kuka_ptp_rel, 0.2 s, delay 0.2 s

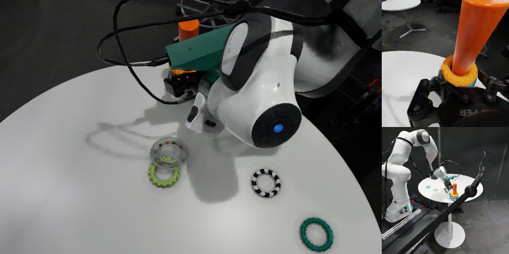R joints 4 35 -12 -122 -58 125 -29, 459 -237 62, -25 -76 -59, -95 31 0, 88. Camera 729 62 573, -30 -32 -90, -75 66 1

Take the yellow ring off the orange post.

PTP_REL {A1 -0.10, A2 0.07, A3 0.02, A4 0.10, A5 -0.03, A6 0.02, A7 -0.04}
